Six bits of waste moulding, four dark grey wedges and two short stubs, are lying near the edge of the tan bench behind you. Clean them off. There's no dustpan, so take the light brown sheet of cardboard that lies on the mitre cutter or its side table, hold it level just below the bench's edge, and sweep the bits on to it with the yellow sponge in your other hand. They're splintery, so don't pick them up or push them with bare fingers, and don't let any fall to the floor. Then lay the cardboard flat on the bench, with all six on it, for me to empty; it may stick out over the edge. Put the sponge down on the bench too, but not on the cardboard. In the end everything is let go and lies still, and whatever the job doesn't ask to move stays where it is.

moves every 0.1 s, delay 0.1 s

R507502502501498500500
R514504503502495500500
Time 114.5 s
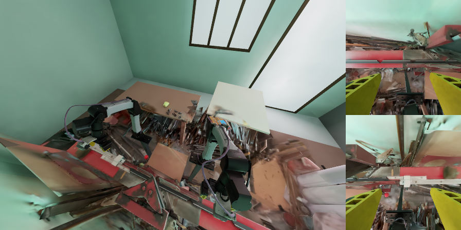C549 R386658309481587454406498535095 L551658246482588456406498535095

R533510510504488501500
R549513516506483502500
R566517527508476503500
R573520534509472504500
R574527541511469504500
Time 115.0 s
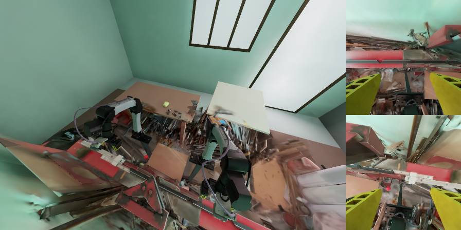C549 R407663314491589456401495509095 L551658246482588456406498535095

R572530545513468503500
R566531548513469503500
R561531549513469503500
R554530552512471503500
R549528553512472503500
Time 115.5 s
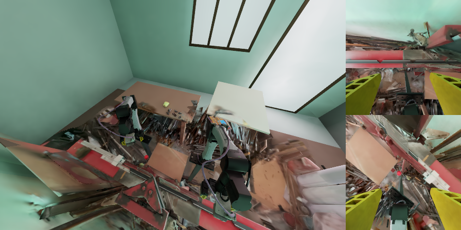C549 R436673329508594466409493460095 L551658246482588456406498535095

R543526556511473503500
R539525557510473503500
R535524560510473503500 L495503505500502498500
R534523561509473503500 L490505511500503496500
R534521565508473503500 L480512525499507491500
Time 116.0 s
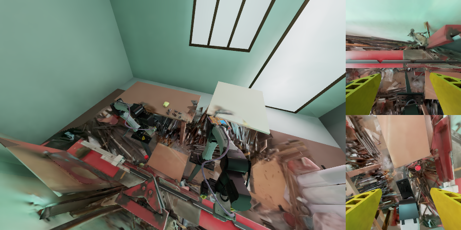C549 R456684353517598486441499419095 L551659247482588456407499536095

R535521569508473502500 L474516538497509487500
R533521573508474502500 L470521549495511484493
R531520575508475501500 L471523552493511482493
R528519578507475499500 L475527550491510481493
R526518580507475498500 L479530547490508481500
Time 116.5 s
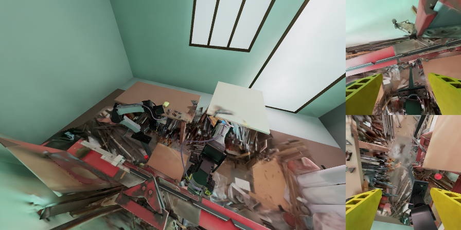C549 R469692382515599502484504401095 L534668266486590459421515559088

R523518583506475497500 L485532546487507481494
R522518584506475497500 L488533546485508482500
R521516586506475495500 L491535548482509483494
R521512588507475493500 L492537549480510484500
R519511590507475492500 L494538552477512485494
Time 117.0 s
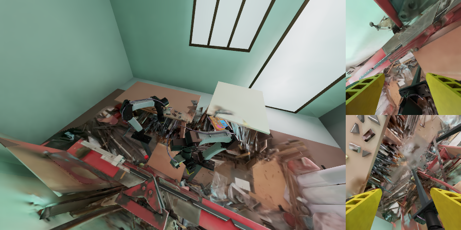C549 R476703415512599511522508403095 L520683291492587450447539576079

R517512590507475492500 L495538554474513487500
R514514590508474492500 L498539555471515490493
R512515589508474491500 L500539555470516492495
R509517590508473491500 L503540554468518494493
R507517592508473490500 L503541553467519496500
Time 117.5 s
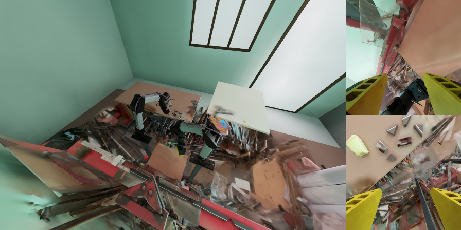C549 R480712449513597522554512416095 L516704320489570430483568571069

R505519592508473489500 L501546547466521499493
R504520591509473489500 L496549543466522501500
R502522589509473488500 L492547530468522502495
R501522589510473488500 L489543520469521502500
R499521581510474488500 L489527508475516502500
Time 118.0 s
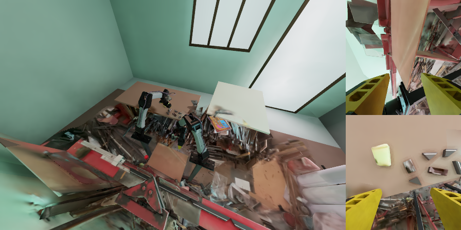C549 R481723484514593535579510440095 L518730340469538413506592538060

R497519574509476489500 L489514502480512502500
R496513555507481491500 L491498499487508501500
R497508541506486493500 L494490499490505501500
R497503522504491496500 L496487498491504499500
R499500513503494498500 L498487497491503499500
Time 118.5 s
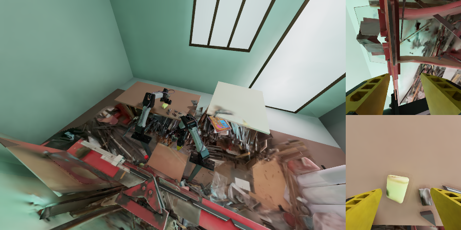C549 R480731507514587546592506461095 L515739342458525413506597525059

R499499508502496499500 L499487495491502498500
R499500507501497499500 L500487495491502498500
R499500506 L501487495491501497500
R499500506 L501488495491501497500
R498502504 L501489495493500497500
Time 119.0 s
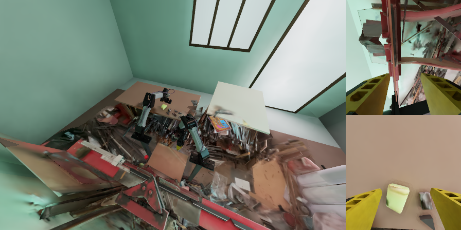C549 R481731509514586549593504464095 L514738342456522413506597522059

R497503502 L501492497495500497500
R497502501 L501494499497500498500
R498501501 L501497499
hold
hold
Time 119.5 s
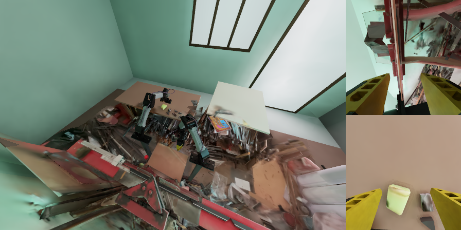C549 R480731509514586549594505465095 L515736341456519412508598517059

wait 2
R498503498500500501500
R495506496501501502500
R488514492501501504500
R482522486501501506500
R478524484503502506500
R478518487506502506500
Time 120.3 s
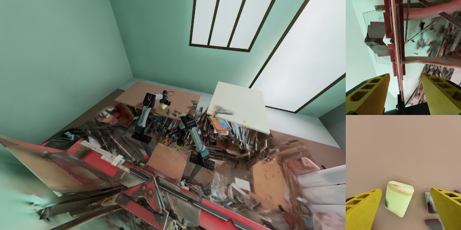C549 R476741506510588546594508466095 L515736341456519412509598516059

R485508495508503503494
R493499504510503501494
R501493509510502498494
R503495507508501497500
R504496502505500496494
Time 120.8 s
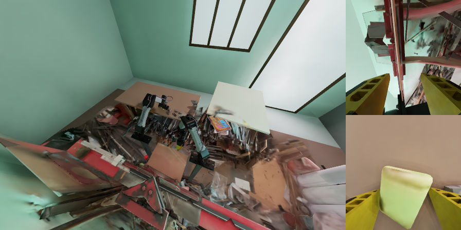C549 R471751502506588548593512465088 L515736341456519412509598516059

R504499497502499495495
R505498492499497493492 L497500499500500501495
R506497488498496491494 L494499496500499501495
R506496485498496491493 L487497490498500502488
R505494482497496491500 L479495485496500503491
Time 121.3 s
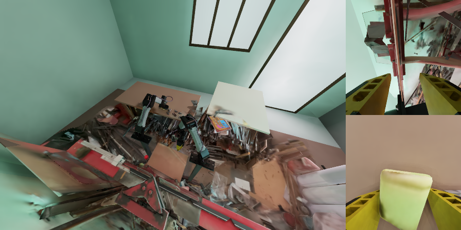C549 R471752502509586551595508469077 L514736340457519412509598516053

R505494483497498493500 L474494482495500503486
R504493484497499495500 L471493481494501504491
R504492487498500496500 L477494485494502503492
R504492488498501497500 L482494490494503502500
R504491490498501498493 L489496496494504500486
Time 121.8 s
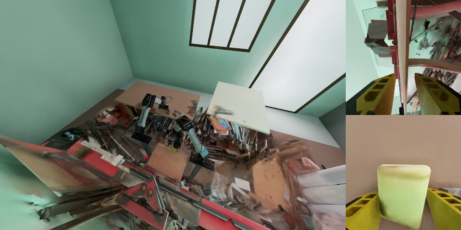C549 R472753500512586550596502474074 L506734333459515410504599514035

R504491490498502498493 L494498498495503500486
R504491490498502499486 L496499499496502499486
R504491491499502499486 L497500498496501499487
R503491493499502499486 L498500498496501499489
R502491497500501499486 L498500498496501499493
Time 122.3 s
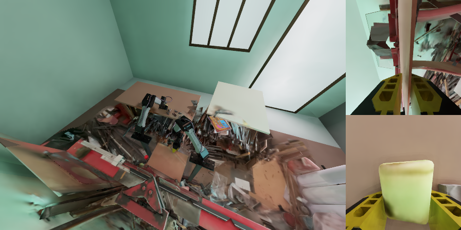C549 R472753498512587548596501473055 L504734333457513411504599513009

R503493500501501499486 L498499498497500499495
R502496501501500500486 L498499499
R501499500500500500493
R501501500500500500493 L500503500
R501501500500500500493 L501503500
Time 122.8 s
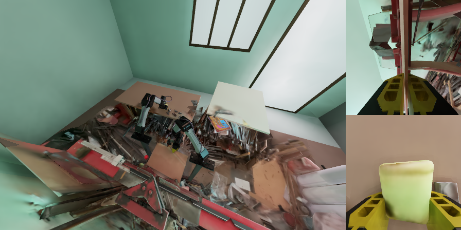C549 R472750498513586548596500473050 L504733332456510411504599509003

L501503500
L501503500
R501496500 L502501502502501499498
R501492500 L503498503503501499498
R502480497 L506492508504504498498
R504467495 L510486512506506497498
R508453485 L515479520507511497498
R511445475 L518475526506515496498
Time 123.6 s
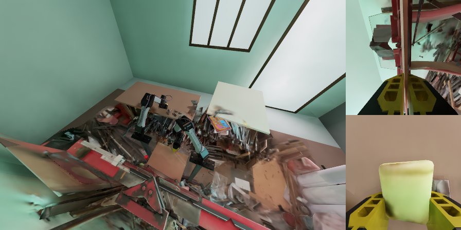C549 R473745496514587548596500472050 L505731334453512412505599511003

R513445458 L521470524504520497499
R513447448 L522465520503523498499
R512451441498497502490 L519460513502524499499
R511453440498496503490 L515455510502524500499
R509454440498495503490 L508461507501519502499
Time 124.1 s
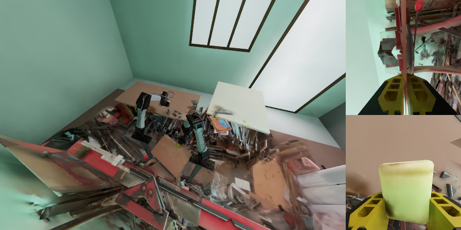C549 R482720479518585550595498469050 L514721342432518429514598512002

R507455440497494503490 L504468505500515502499
R506456440497494504490 L500479503499510502499
R504457440497493505490 L499483501499507502499
R503461447497493505490 L499486502500505502499
R502461456498493504490 L499487502500505502499
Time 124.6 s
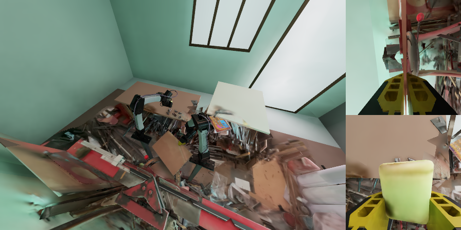C549 R491699454518585550595498469050 L516714342425519437516598511002

R498470471499493503490 L499487502500504502499
R494479481499493504490 L499487502501504503499
R491490492500494504490 L498488502500503502499
R492495499500495504490 L499491500499503502499
R494497503501496503490 L499495499
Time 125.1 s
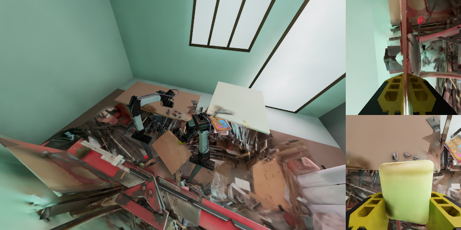C549 R493689443515586548596498472050 L516712343422519440515598512002

R496495504502497502490 L500498499
R498494505502497501490
R498494505503498501490
R499495505
R499499503
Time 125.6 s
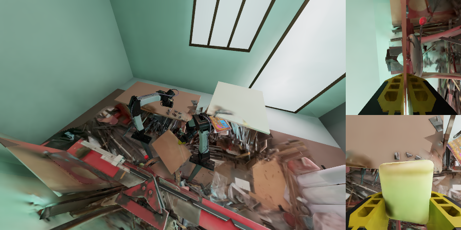C549 R491689443513586549597500474050 L516711343421517441514599510002

R500500502
hold
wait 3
L499496502501502500499
L498491505502505500499
L495482511503511499499
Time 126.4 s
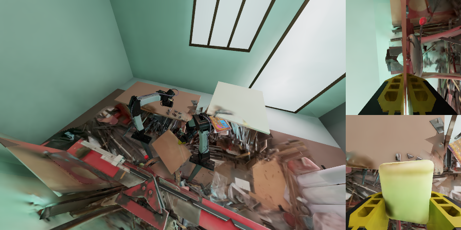C549 R491688444512586550597501475050 L516711343421517441514598511002

L492475516504517499499
L491476523503520498499
L490480528501522498499
L489489535499522498499
L488495538497520498499
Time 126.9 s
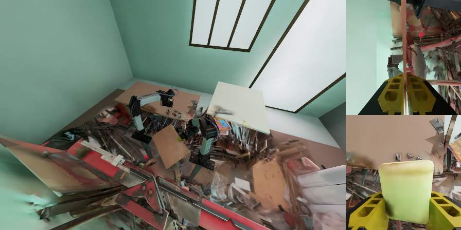C549 R491688444512586550597501475050 L514701349412524460520597514002

L487499542497519499499
L487500546497518501499
L487499548498518504499
L488497550499517506499
L488495551501517507499
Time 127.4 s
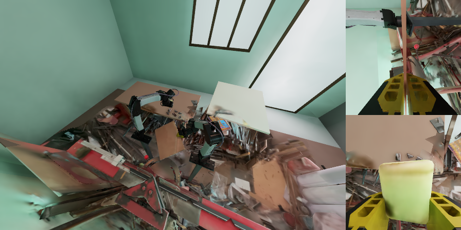C549 R491688444512586550597501475050 L511703359407528476529596502002

L489492552502516508499
L490490554504517509499
L492489557506518508499
L493492561507521507499
L494495564508524505499
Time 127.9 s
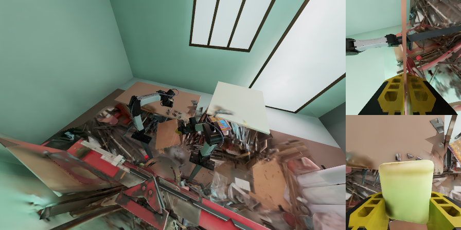C549 R491688444512586550597501475050 L509706373403525494525596487002

L492495570511530505499
L490492575514534505499
L486489578518539506499
L481485577521543506499
L478481571524545508499
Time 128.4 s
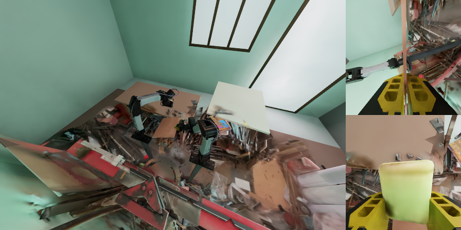C549 R491688444512586550597501475050 L506715392408529525523594475002

L478476567526547509499
L481474561527547510499
L483470558527548511499
L485467552528548512499
L487467546528549513499
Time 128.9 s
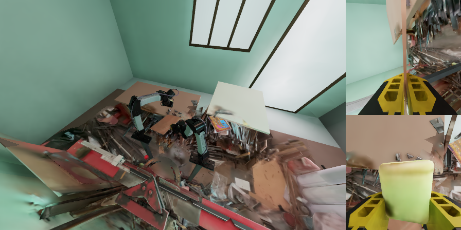C549 R491688444512586550597501475050 L495728405430533563522594474002

L491473536527550513499
L495480528525550514499
R500505499499500500490 L500488518523552514499
R500509499498500501490 L504494510522553515499
R500522497496500501490 L509502500522554515499
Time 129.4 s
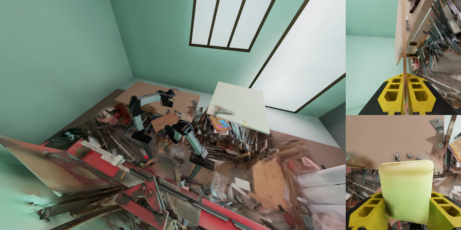C549 R492688444513586550597500475050 L483738412472521594519597484002

R499535496494500502490 L512511491521554515499
R498550494492500503490 L516519486518551515499
R499557493490499503490 L518525484515547514499
R500560494490499502490 L517526488513538513499
R501559494491499501490 L514529491510531512499
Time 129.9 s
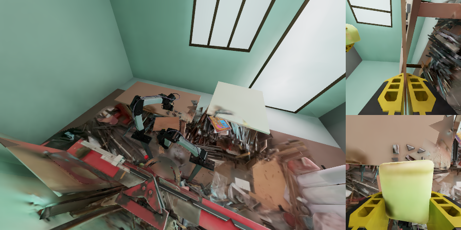C549 R492703441509590542596502474050 L479751410514505599512599493002

R501553495492499500490 L511529493507522510499
R501546496493498500490 L508526493506516509499
R501533499495498499490 L506518493505511509499
R499524500496498499490 L505512493505508509499
R497514500498498499490 L506506492504506508499
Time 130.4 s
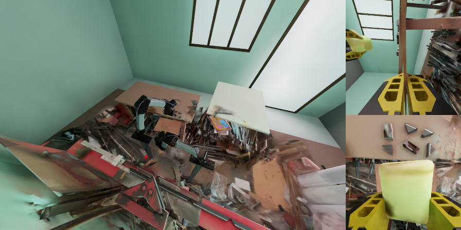C549 R493722439508594533596502473050 L479762411532502595509599495002

R495508500498498500490 L505501492505505509499
R493506500498497501490 L506500492505505509499
R492506499498497501490 L506500492506505510499
R492505499498497501490 L506500492506505510499
R492505499498498501490 L506500492506505510499
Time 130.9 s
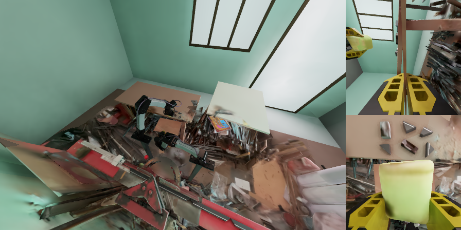C549 R494723439509594533596500473050 L479763411534502594509599495002

R492505499498498502490 L506498492505504508499
R494504499 L504495495504503508499
R496502499 L502493499504502507499
R497502498 L500493501503500506499
R497501498 L499494501502500505499
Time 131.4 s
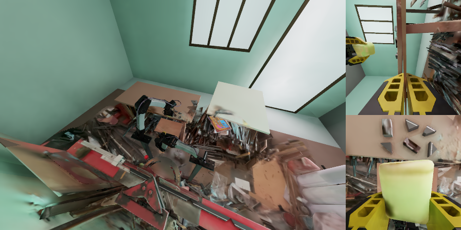C549 R493724439508594532597500475050 L481764409538500593504600498002

R498501499 L499497501
R498501499 L499498501
L499498502
L498497502
L497496502
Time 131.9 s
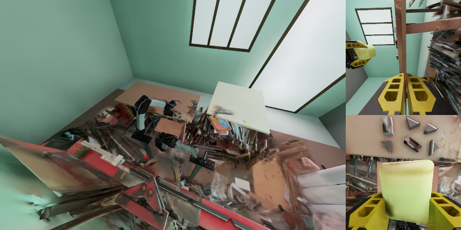C549 R492725439507595531597501475050 L481764409538500593501600499002

L497495502
L497494502
L497493502
L497494502
L498496502
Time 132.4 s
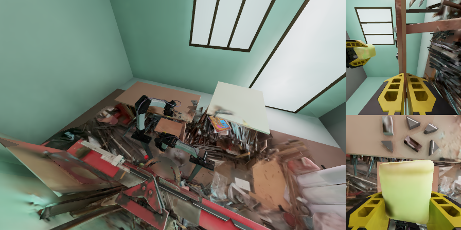C549 R492725439507595531597501475049 L481763409538501593502600499002

hold
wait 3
R500500507501499500490 L501501502
R500501513502499500490 L502502503
R499502529504497499490 L503502510
R502502544506496498490 L504502516
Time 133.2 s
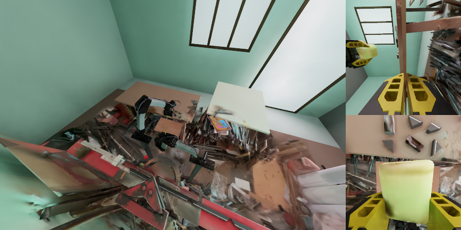C549 R491726440506595530597502476049 L480763409537501593501600499002

R505500562509495497490 L506502525
R507497574511495496490 L506503531
R508496580512495496490 L504506534
R506497580513495497490 L504509540499498497499
R506497579513495498490 L507511551
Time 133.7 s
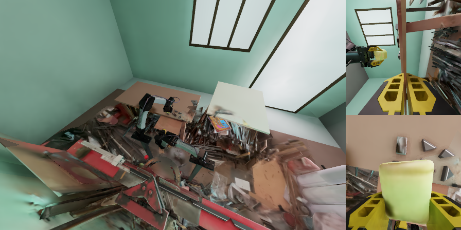C549 R488731463503593536599502487049 L479760415538500592499600500002

R505498578512495498490 L511511561499498498499
R505498578512495498490 L515510569499498497499
R503498579512495498490 L521509576498498496499
R500500500500500500490 L500500500500500500499
R500500500500500500490 L500500500500500500499
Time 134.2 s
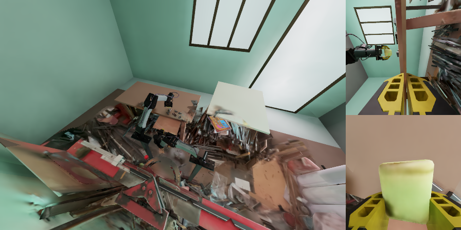C549 R488734491501589546600500497049 L476762422538500593500600500002

R501497489 L500505471
R513483510505501497490 L484500478502498504499
R514483511505501496490 L493498492503499504499
R512487508504501497490 L503498501502502504499
R511488508504501497490 L506498503502503503499
